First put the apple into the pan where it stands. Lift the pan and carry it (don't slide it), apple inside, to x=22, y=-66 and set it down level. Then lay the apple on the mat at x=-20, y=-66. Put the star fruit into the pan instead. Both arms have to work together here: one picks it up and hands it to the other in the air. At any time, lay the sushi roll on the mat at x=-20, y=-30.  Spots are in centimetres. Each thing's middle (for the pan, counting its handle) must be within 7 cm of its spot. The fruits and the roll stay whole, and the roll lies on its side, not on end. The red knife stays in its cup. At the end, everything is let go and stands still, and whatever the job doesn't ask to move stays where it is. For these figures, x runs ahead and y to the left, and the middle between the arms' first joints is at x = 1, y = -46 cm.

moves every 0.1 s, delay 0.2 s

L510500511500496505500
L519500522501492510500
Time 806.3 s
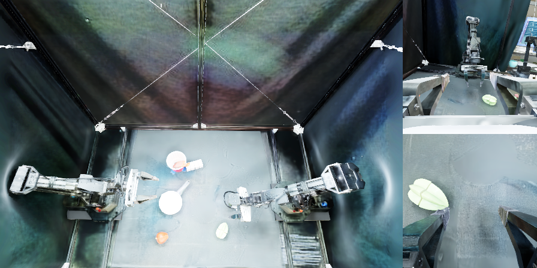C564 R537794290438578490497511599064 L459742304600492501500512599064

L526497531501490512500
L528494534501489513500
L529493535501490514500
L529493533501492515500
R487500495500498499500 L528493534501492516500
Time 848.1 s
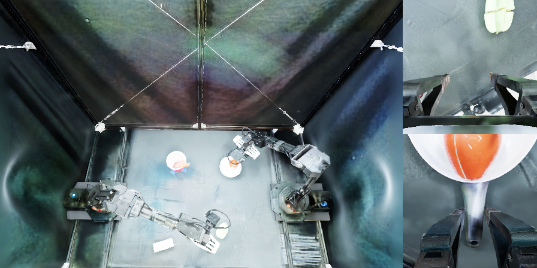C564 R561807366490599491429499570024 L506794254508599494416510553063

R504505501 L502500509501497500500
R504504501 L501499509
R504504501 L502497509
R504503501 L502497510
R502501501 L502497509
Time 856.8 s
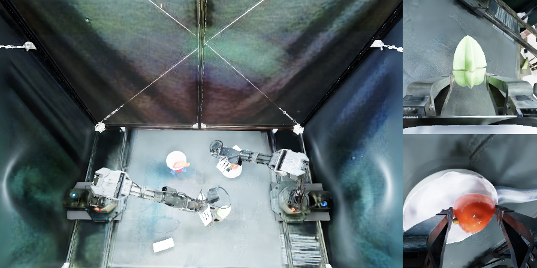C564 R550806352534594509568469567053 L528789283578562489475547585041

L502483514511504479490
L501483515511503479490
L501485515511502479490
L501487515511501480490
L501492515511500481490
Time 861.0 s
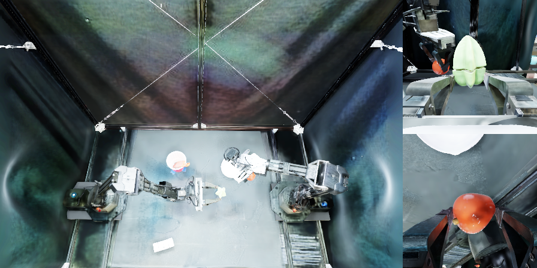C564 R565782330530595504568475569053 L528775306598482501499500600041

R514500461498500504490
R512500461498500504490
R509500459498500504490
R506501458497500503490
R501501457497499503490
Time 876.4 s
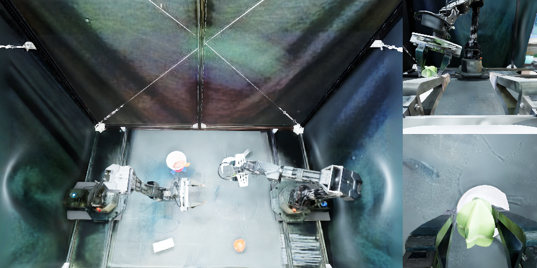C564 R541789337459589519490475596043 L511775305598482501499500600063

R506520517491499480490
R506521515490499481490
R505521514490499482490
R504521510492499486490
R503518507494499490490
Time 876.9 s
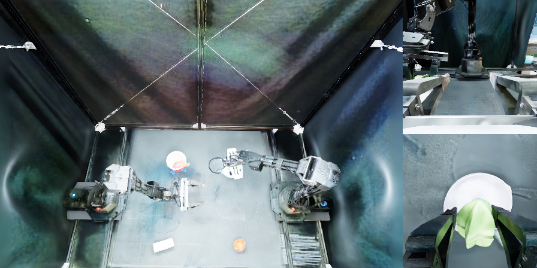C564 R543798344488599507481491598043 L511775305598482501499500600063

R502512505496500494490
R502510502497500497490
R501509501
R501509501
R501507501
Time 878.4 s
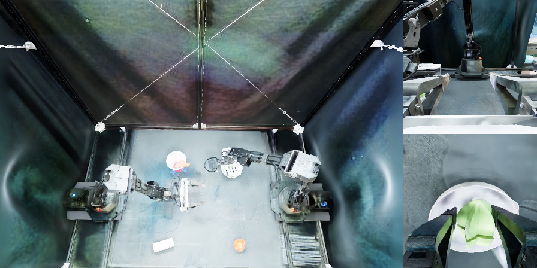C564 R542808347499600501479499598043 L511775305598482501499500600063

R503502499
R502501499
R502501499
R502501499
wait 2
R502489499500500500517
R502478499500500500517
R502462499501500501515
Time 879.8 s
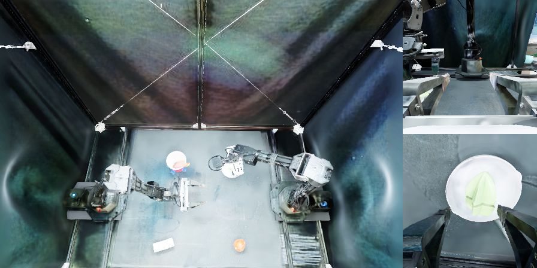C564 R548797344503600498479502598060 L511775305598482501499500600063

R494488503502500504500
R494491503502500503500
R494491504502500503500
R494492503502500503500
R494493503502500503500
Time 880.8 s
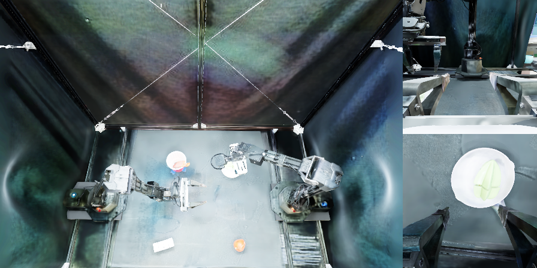C564 R549787344500600500479500598063 L511775305598482501499500600063

hold
hold
hold
hold
hold
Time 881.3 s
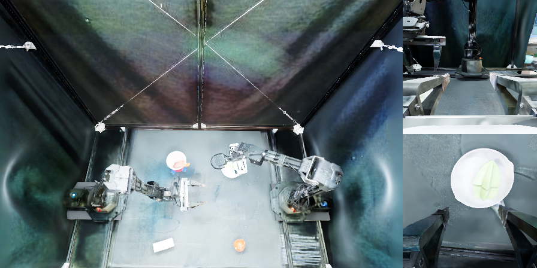C564 R549787344500600500479500598063 L511775305598482501499500600063

hold
hold
hold
hold
hold
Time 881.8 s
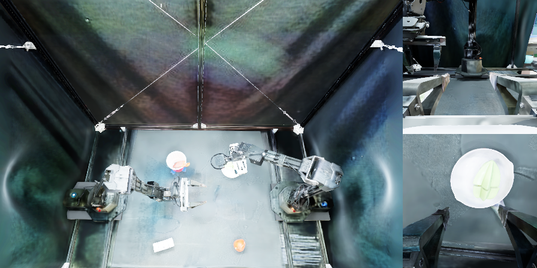C564 R549787344500600500479500598063 L511775305598482501499500600063

hold
hold
hold
hold
hold
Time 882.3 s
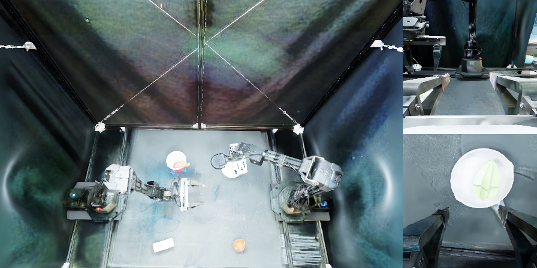C564 R549787344500600500479500598063 L511775305598482501499500600063

done
